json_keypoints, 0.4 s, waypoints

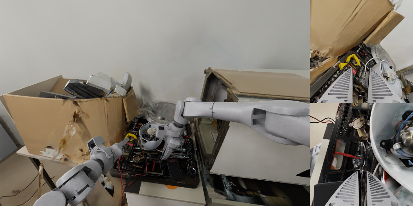R 549 -27 18, -2 26 -97, 100 5 0, 20. L 545 199 130, 89 -16 -43, 18 -75 64, 44. Base. Camera 45 31 644, 88 0 -47, 0 -100 1
{"right": {"points": [550.9, -58.1, 133.5, 528.7, -28.3, 17.6, 568.8, -26.2, 17.4]}, "left": {"points": [438.2, 217.9, 182.4, 550.4, 175.0, 150.7, 538.9, 223.1, 109.8]}, "base": [0.0, 0.0, 0.000]}

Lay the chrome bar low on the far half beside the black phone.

{"right": {"points": [551.5, -59.3, 131.8, 534.9, -29.5, 15.8, 564.1, -28.0, 15.7]}, "left": {"points": [438.4, 217.6, 182.4, 550.7, 174.5, 150.9, 539.1, 223.1, 109.6]}}
